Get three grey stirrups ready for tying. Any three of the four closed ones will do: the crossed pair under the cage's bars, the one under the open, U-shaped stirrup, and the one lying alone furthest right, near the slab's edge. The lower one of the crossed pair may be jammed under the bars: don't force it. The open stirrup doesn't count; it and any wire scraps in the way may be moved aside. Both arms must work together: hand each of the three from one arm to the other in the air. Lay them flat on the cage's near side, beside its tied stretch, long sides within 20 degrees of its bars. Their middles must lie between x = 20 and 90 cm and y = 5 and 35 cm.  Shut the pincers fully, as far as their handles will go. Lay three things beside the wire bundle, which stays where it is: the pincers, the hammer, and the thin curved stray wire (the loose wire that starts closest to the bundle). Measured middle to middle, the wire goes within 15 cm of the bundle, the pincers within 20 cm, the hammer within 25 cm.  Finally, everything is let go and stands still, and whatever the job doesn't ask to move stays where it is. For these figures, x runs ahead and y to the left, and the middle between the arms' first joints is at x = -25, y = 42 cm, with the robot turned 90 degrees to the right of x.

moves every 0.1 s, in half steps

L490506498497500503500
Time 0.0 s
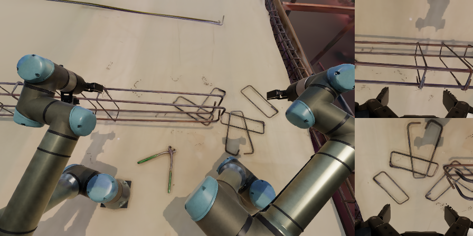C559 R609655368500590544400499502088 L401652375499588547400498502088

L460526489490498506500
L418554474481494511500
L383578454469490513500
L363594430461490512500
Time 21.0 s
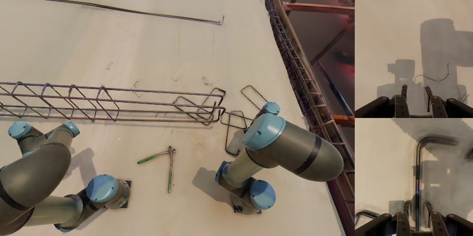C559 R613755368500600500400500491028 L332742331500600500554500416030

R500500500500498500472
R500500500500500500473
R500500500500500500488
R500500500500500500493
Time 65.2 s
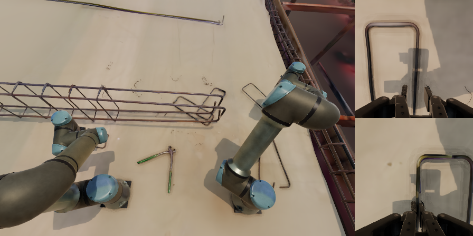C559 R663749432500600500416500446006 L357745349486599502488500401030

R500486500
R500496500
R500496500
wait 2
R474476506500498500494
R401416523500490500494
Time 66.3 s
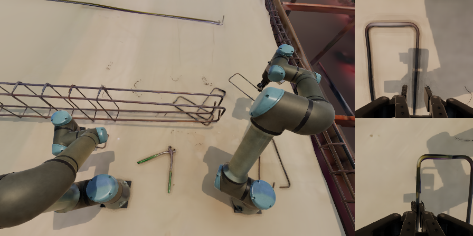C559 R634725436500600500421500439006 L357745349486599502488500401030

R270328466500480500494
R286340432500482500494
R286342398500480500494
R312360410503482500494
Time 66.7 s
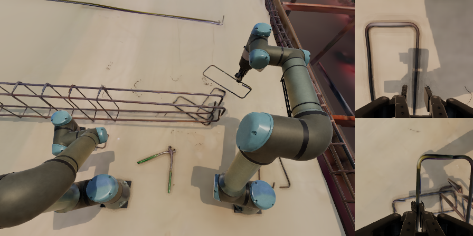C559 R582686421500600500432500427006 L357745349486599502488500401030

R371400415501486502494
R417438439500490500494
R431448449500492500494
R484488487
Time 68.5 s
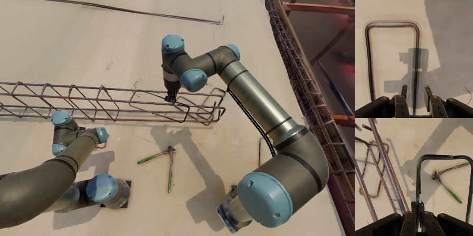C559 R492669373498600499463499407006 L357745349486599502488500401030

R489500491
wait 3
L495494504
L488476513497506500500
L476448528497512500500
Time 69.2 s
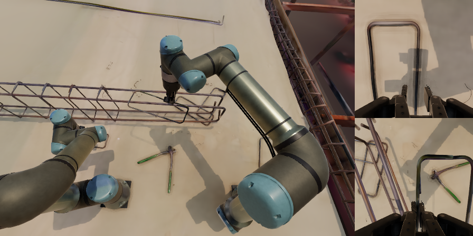C559 R491669371498600499463499407006 L355742350486599501486499401030

L464418538497518500500
L452390543497522500500
L444364539496528501500
L442342530496530501500
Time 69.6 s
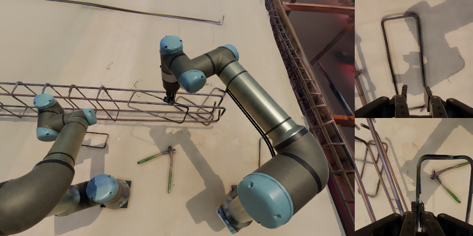C559 R491669371498600499463499407006 L348725357487599501474497404030

L442326515496532501500
L442314496494532500500
L448310478494534500500
L456314464496532501500
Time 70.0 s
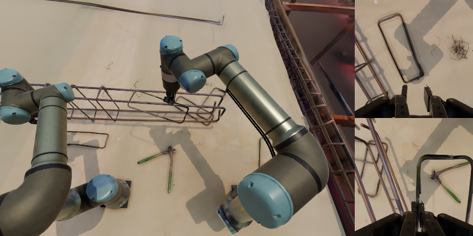C559 R491669371498600499463499407006 L337687357487599500452494413030

L469326450496530501500
L479346444496526501500
L486372443496522501500
L493404454497516500500
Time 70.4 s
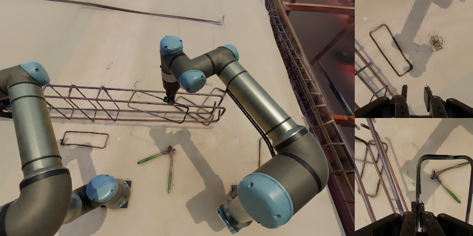C559 R491669371498600499463499407006 L333660347486599500438491422030

L496440470497510500500
L498474486
L499494496
hold
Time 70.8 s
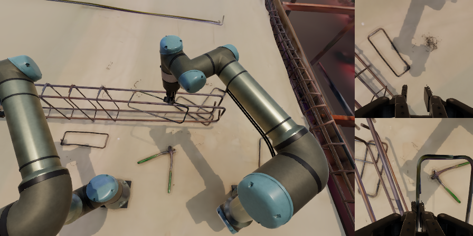C559 R491669371498600499463499407006 L333655345486599499436491424030

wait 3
L505500506500504500500
L520502520500516500500
L544504544500532497500
L570506564499550496500
L595508582498564494500
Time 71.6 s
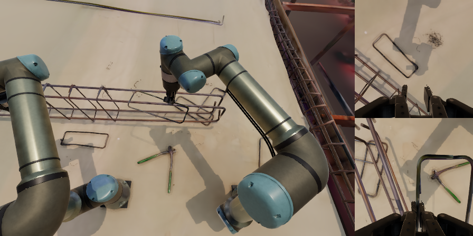C559 R491669371498600499463499407006 L341655353488599502420491441030

L620510590498578494500
L644512591498590494500
L665512588498600494500
L683512578498608494500
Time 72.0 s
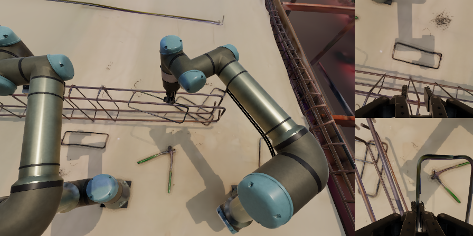C559 R491669371498600499463499407006 L368657370494600506400494495030

L699512566498612494500
L709512547499616493500
L715512526499618493500
L713512504499618493500
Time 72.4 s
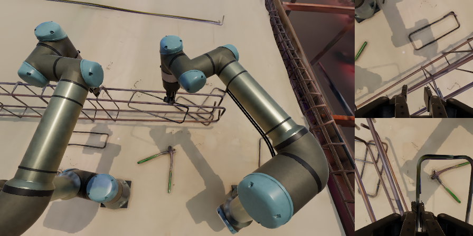C559 R491669371498600499463499407006 L401659378502600506417498556030

L707510483500616494500
L696510466500610494500
L680510450500604494500
L661510440499596493500
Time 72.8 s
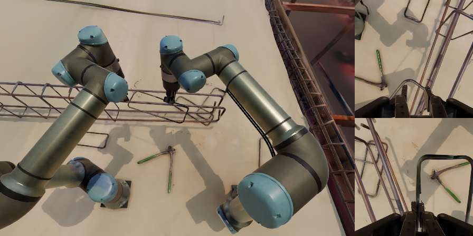C559 R491669371498600499463499407006 L442661371509600502483500599030

L639508435499588493500
L616506436500574494500
L591506444499562496500
L566504455500544497500
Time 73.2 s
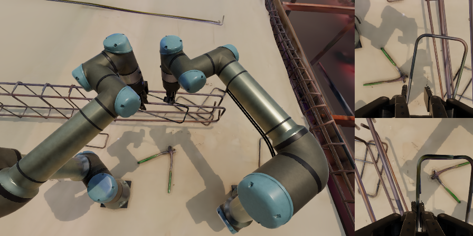C559 R491669371498600499463499407006 L461662361512599497525500597030

L538504471499528498500
L517502486500512500500
L505502496
hold
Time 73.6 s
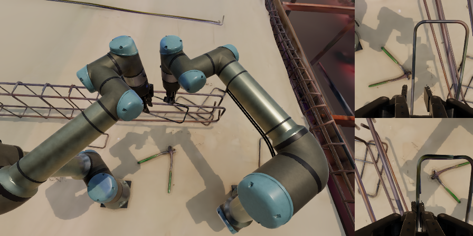C559 R491669371498600499463499407006 L466662358512599495537500593030

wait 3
R501488502500500503494
R503476503501500507494
R504468502502502509494
R504466502504502507494
R504464502504502507494
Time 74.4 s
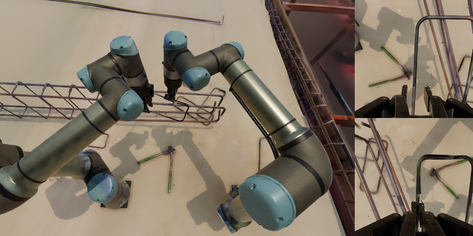C559 R491664372493600501463498407006 L466662358512599495537500593030

R504470502502500506494
R503482500
R503494500
hold
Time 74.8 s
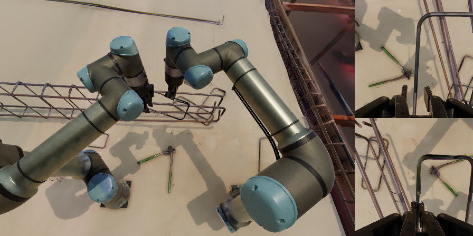C559 R492661372491600501463498407006 L466662358512599495537500593030

hold
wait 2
L500500500500500500470
L500500500500500500470
L500500500500500500473
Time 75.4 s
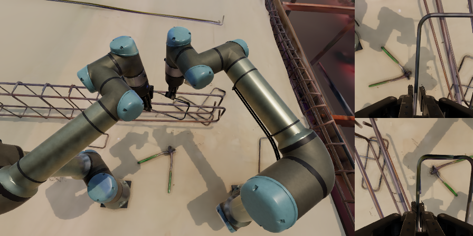C559 R492661372491600501463498407006 L466662358512599495537500593009

L500500500500500500488
L500500500500500500495
L500500500500500500495
L500500500500500500495
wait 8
R500500500500500500522
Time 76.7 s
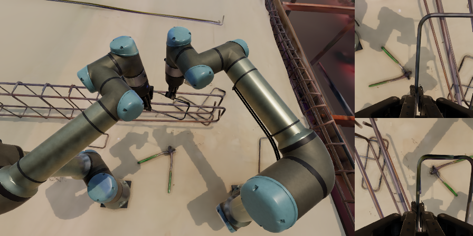C559 R492661372491600501463498407006 L466662358512599495537500593006

R500500500500500500522
R500500500500500500522
R498500501500500500511
hold
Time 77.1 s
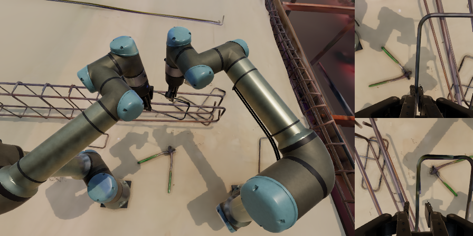C559 R492661372491600501463498407028 L466662358512599495537500593006

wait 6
R500488500
R500476500
R500466500
R500468500
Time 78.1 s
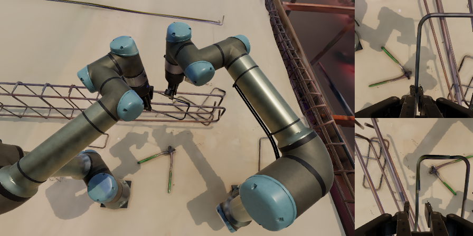C559 R492656372491600501463498407028 L466662358512599495537500593006

R500468500
R500468500
R500468500
R500480500
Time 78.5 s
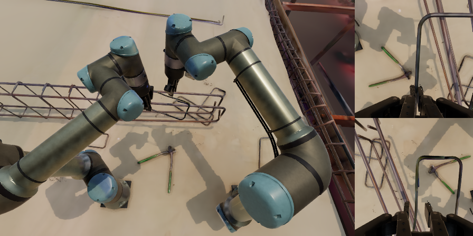C559 R492650372491600501463498407028 L466662358512599495537500593006

R500492500
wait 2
L494500505500496500495
L477500516500484500495
L450502534500468500495
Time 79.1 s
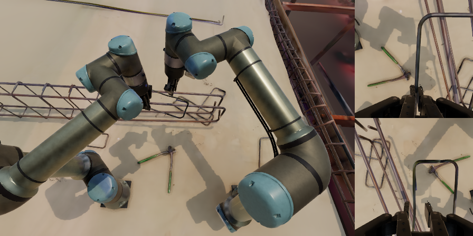C559 R492650372491600501463498407028 L464662360512599496531500595006

L422504550500452503495
L394504560501436504495
L369504565501422504495
L342504564501410504495
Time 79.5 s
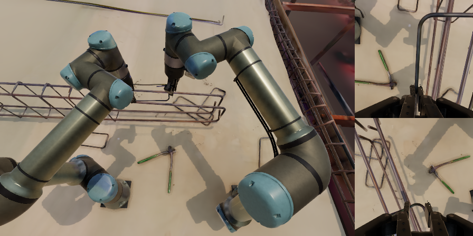C559 R492650372491600501463498407028 L443663370511599501489500599006

L319506555500402503495
L299506541498396504495
L284506522498390504495
L276506500500386506495
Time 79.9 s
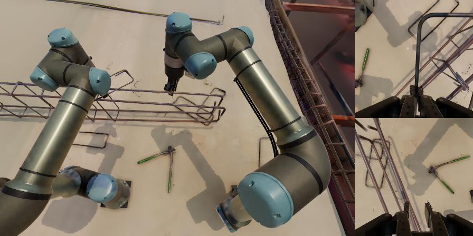C559 R492650372491600501463498407028 L411664377506600506436500577006

L271504476501382504495
L274504452501384504495
L282508427501386504495
L298506409501390504495
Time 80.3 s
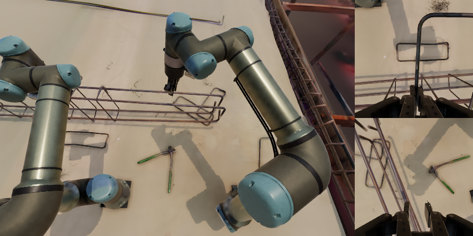C559 R492650372491600501463498407028 L365665367497600508400496504006

L318506392503396503495
L341504385503404503495
L365504386503414503495
L390502394500426503495
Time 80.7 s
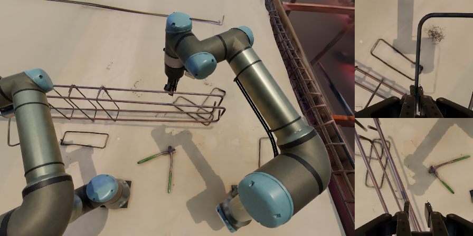C559 R492650372491600501463498407028 L336666347491599506415495447006

L414504407500440503495
L440502428501456502495
L464500454501472502495
L485500479500488500495
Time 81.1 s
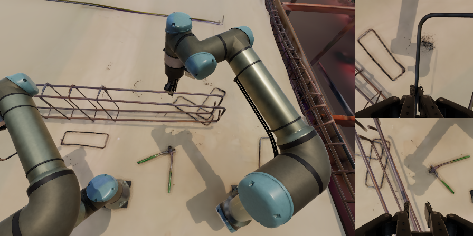C559 R492650372491600501463498407028 L326666335488599503432495427006

L496500495
hold
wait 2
L491508505500498500495
L467532520500490500495
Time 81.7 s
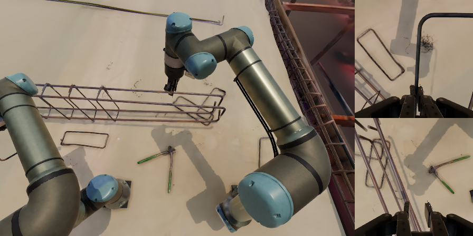C559 R492650372491600501463498407028 L326666335489599503433494426006

L433568538503478500495
L402608548503466500495
L379644549503460500495
L369674540504454499495
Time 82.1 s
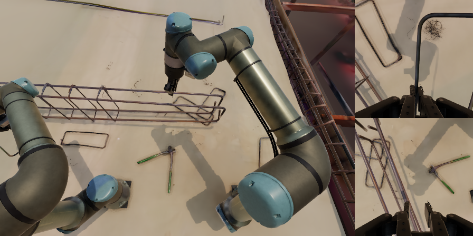C559 R492650372491600501463498407028 L306687344488599502450496413006

L366696524504452499495
L376708505504450499495
L390710488503452500495
L412696470503454500495
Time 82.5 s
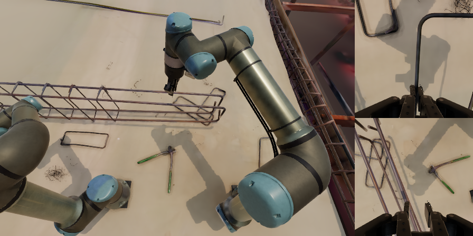C559 R492650372491600501463498407028 L284725344487599501480499402006

L432670463503460500495
L455634465503470500495
L475586477502482499495
L493538488500492500495
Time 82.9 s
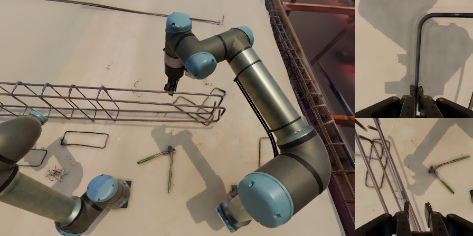C559 R492650372491600501463498407028 L276746339487599501496500400006

L499510496
hold
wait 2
L500504500
L500508500
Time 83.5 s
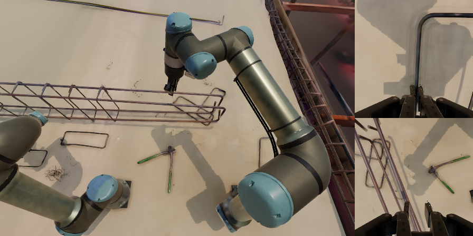C559 R492650372491600501463498407028 L276748339487599500498500400006

L500512500
L502514499
L502514499
L502512499
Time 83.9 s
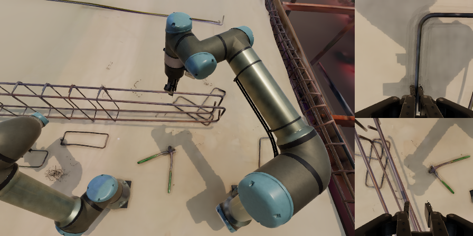C559 R492650372491600501463498407028 L276749339487599500498500400006

L500512500
L500510500
L500510500
L502508499
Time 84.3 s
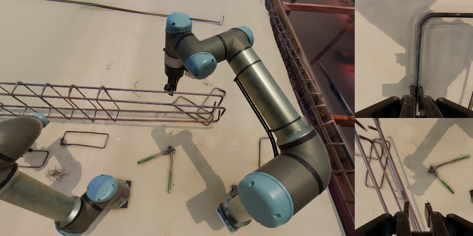C559 R492650372491600501463498407028 L276751339487599500498500400006

L502510499
L503508500
L501508502
L502508499
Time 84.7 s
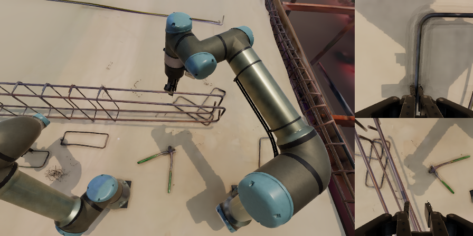C559 R492650372491600501463498407028 L276752339487599500498500400006

L502510499
L502508499
L500508500
L500508500
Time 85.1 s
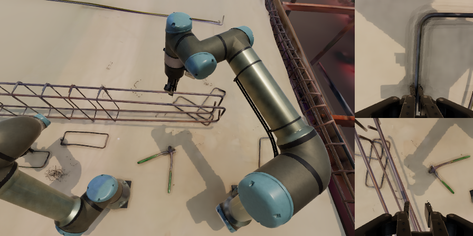C559 R492650372491600501463498407028 L276753339487599500498500400006

L500508500
L500506500
L502504499
L502504499
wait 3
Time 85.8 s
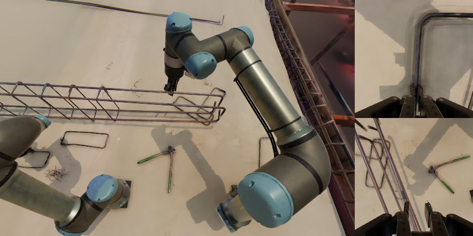C559 R492650372491600501463498407028 L276754339487599500498500400006

L500500500501498502525
L500498500501498502525
L500486500500500500525
L500472500500500500511
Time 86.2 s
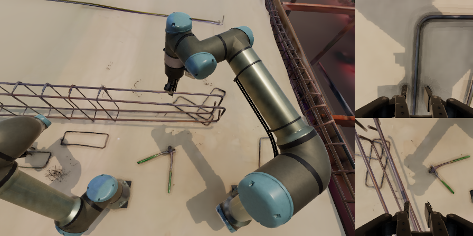C559 R492650372491600501463498407028 L277753339487599500498500400031

L498462501
L498462501
L498464501
L498466501
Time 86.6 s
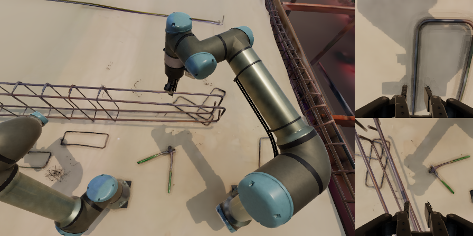C559 R492650372491600501463498407028 L277747339487599500498500400030

L498478501
L497488503
L498496501
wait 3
R504504507500498500500
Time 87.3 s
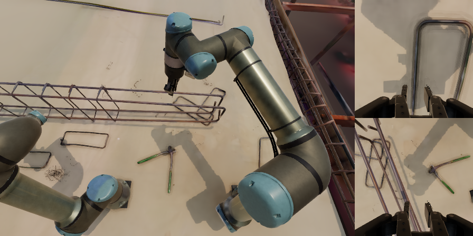C559 R492650372491600501463498407028 L276745339486599500498500400030

R512512529500490500500
R526526562502478499500
R538536588502468499500
R549544605503462497500
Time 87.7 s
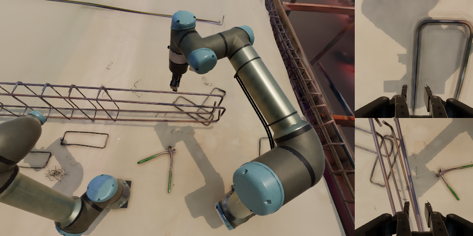C559 R497655384492600501477499403028 L276745339486599501498500400030

R558548613502460496500
R563550609502460496500
R561546598500464497500
R552538577502472499500
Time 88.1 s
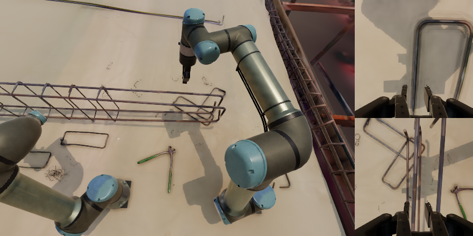C559 R508664403494600500501500400028 L276745339486599501498500400030

R534524550502482499500
R516510523500492500500
R505504506
hold
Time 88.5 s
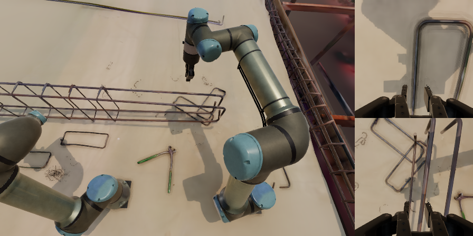C559 R511666407494600499507500400028 L276745339486599501498500400030

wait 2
R503504503
R512516514500494500500
R523534528500488500500
R536554543499482498500
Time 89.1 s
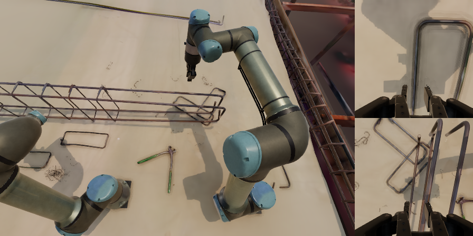C559 R514670410494600499512500401028 L276745339486599501498500400030

R548570554499478498500
R560586562499472498500
R572600565499468498500
R582610564499464498500
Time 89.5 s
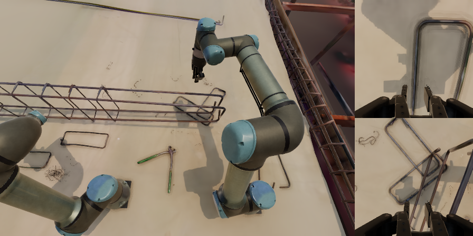C559 R525686422495600498530499404028 L276745339486599501498500400030

R592618563497462500500
R600624560498460501500
R606628552497460503500
R608628542497458503500
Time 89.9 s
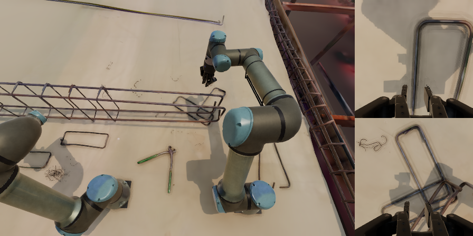C559 R544708432496600495553498415028 L276745339486599501498500400030

R608626532497460503500
R604622525498460501500
R601616514500464503500
R596606508498466504500
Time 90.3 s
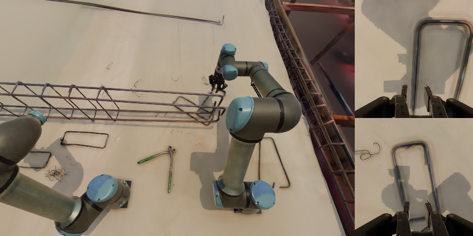C559 R563730437495600493572499431028 L276745339486599501498500400030

R585594502498470504500
R571582498497472503500
R557568494498478501500
R545550494498484501500
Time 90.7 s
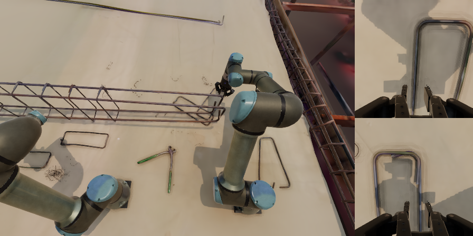C559 R576745437495599491583499444028 L276745339486599501498500400030

R527530495500490503500
R512514498
R502504499
hold
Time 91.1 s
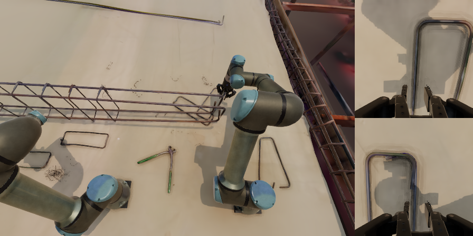C559 R578747436494599491585500447028 L276745339486599501498500400030

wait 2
R499508498
R499514498
R500518500
R500516500
R500514500
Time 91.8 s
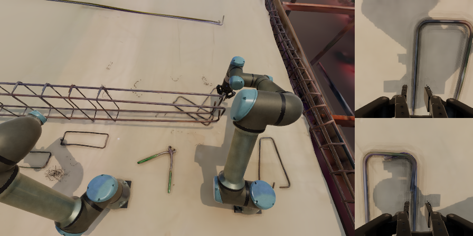C559 R578750436494599491585500447028 L276745339486599501498500400030

R499514498
R499512498
R499512498
R500510500
